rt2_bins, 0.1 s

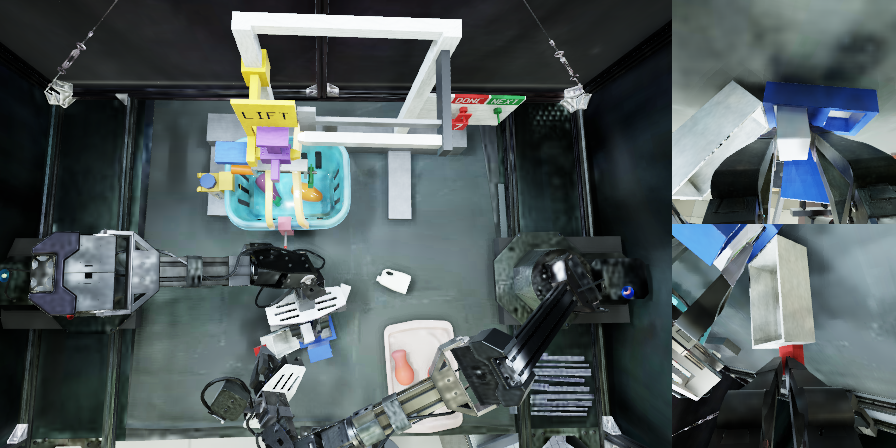R -139 110 98, 61 37 -70, -76 53 -38, 0. L -104 29 39, -57 -1 -82, 25 -95 -16, 20. Camera 1 -1 899, 14 -3 -99, 0 -100 3

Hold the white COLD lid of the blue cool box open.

0 128 128 128 128 128 128 255 127 129 127 125 121 128 255
